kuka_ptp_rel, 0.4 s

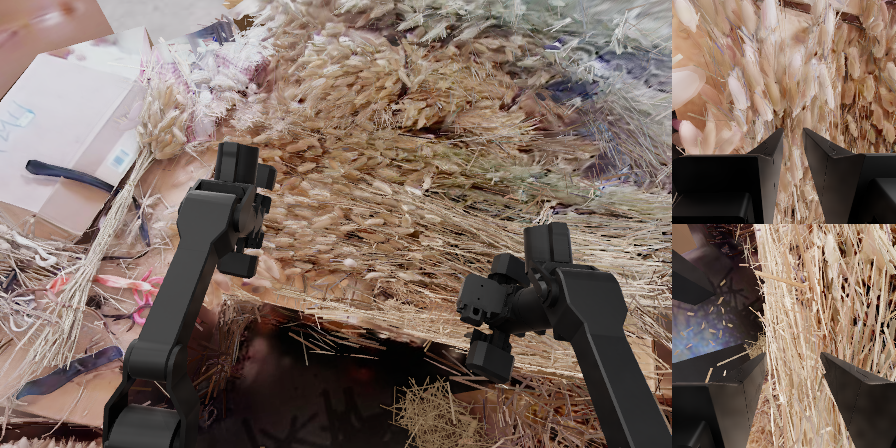R joints -11 92 70 -63 -17 -72, 304 -240 111, 15 26 -95, 89 -47 1, 50. L joints -13 126 115 -54 -2 -85, 518 111 119, 42 -7 -90, 86 -29 42, 18. Camera 152 2 817, 44 -4 -90, -10 -100 0

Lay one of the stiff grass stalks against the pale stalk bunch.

R: PTP_REL {A1 0.68, A2 1.26, A3 0.72, A4 -0.74, A5 0.82, A6 -1.65}
R: GRIP(50.1)
L: PTP_REL {A1 0.29, A2 1.80, A3 1.74, A4 -0.33, A5 1.21, A6 -2.52}
L: GRIP(19.8)
